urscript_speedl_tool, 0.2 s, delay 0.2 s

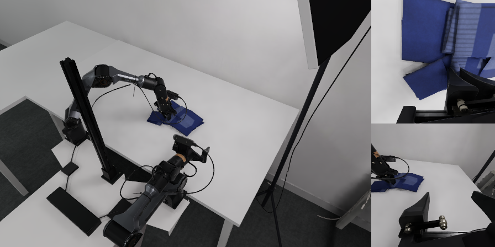R 56 857 686, 51 33 80, 86 -11 -51, 100. L -83 976 972, 15 99 4, 77 -9 -63, 12. Camera 1002, 1 73 69, 100 -1 0

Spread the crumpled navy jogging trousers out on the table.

speedl(in_tool([0.000, 0.000, 0.000, 0.00, 0.00, 0.00]), a=5) # right
rq_move(0) # right
speedl(in_tool([0.008, -0.001, -0.059, 0.08, -0.03, 0.70]), a=5) # left
rq_move(255) # left
